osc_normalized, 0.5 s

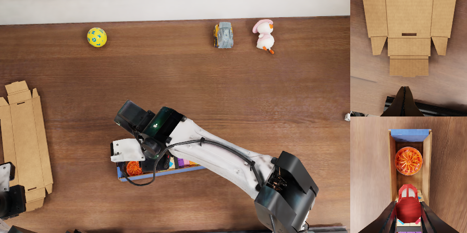R 222 95 119, -3 24 -97, 99 13 0, 26. L 119 431 91, 10 3 -99, 26 -97 -1, 0. Camera 33 30 896, 37 -1 -93, -3 -100 0

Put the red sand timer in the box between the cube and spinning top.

[0.025, -0.014, -0.081, -0.002, -0.003, -0.010, 0.60, 0.000, 0.000, 0.000, 0.000, 0.000, 0.000, 1.00]
